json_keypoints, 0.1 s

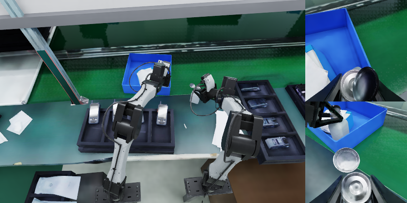R 455 -234 149, 72 52 -45, 58 -81 -1, 34. L 586 -70 131, 76 -36 -54, -43 -90 0, 35. Camera -109 39 889, 56 -3 -83, -8 -100 -2
{"right": {"points": [368.7, -296.9, 203.2, 439.5, -212.0, 149.1, 471.0, -256.0, 148.4]}, "left": {"points": [494.8, -26.8, 196.6, 574.1, -94.7, 131.3, 597.7, -45.2, 131.6]}}

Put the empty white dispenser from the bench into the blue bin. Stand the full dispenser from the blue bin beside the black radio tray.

{"right": {"points": [368.2, -296.2, 204.7, 448.4, -224.1, 151.1, 460.2, -240.2, 150.8]}, "left": {"points": [492.8, -25.8, 204.7, 580.4, -78.9, 141.5, 589.1, -60.9, 141.4]}}
